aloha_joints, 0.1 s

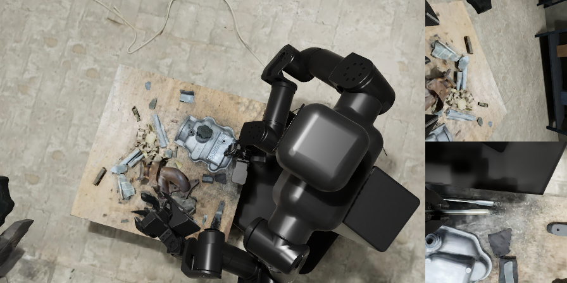R joints -34 -18 98 -121 10 83 43, 168 42 53, -5 17 -98, 95 32 1, 6. L joints 27 14 28 -153 -3 74 -44, 356 341 273, 78 -19 -59, -25 -97 -2, 105. Camera 224 165 1472, 5 -9 -100, -86 -52 0
[0.463, 0.253, 0.488, -2.667, -0.050, 1.290, -0.772, 1.00, -0.601, -0.311, 1.718, -2.111, 0.178, 1.452, 0.750, 0.06]

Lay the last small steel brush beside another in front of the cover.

[0.463, 0.253, 0.488, -2.667, -0.050, 1.290, -0.772, 1.00, -0.496, -0.302, 1.662, -2.015, 0.189, 1.425, 0.690, 0.00]
